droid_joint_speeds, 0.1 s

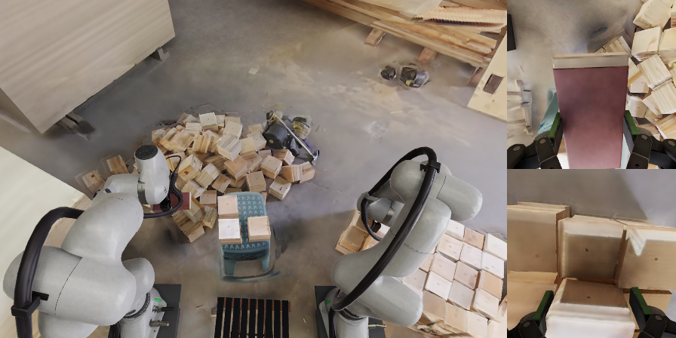R joints -32 35 1 -140 -1 176 -95, 394 -618 -98, 1 0 -100, 92 -39 1, 91. L joints 20 -26 -36 -159 -22 135 -92, 356 298 163, 0 0 -100, 99 11 0, 71. Camera -180 -15 1244, 54 -1 -84, 0 -100 2

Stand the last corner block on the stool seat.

[0.00, 0.00, -0.01, 0.00, 0.04, 0.01, 0.20, 0.00, 0.00, 0.00, 0.00, 0.00, 0.00, 0.00, 0.00, 0.66]
